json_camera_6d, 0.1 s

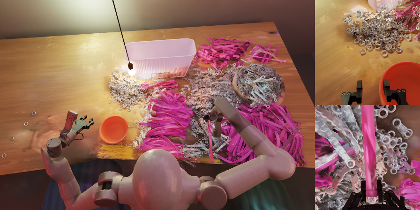R 342 99 1123, 1 36 93, -100 4 -1, 17. L -419 85 1018, 29 -49 82, 93 35 -12, 36. Camera 1198, -1 -39 -92
{"right": {"position": [0.342, 0.099, 1.123], "rotation": [0.037, 0.930, -0.365, -0.999, 0.037, -0.007], "gripper": 0.017}, "left": {"position": [-0.419, 0.085, 1.018], "rotation": [0.234, -0.797, -0.558, 0.928, 0.355, -0.118], "gripper": 0.036}}

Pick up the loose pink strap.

{"right": {"position": [0.324, 0.080, 1.081], "rotation": [0.040, 0.921, -0.388, -0.999, 0.043, 0.001], "gripper": 0.000}, "left": {"position": [-0.419, 0.085, 1.019], "rotation": [0.235, -0.797, -0.557, 0.927, 0.355, -0.117], "gripper": 0.035}}
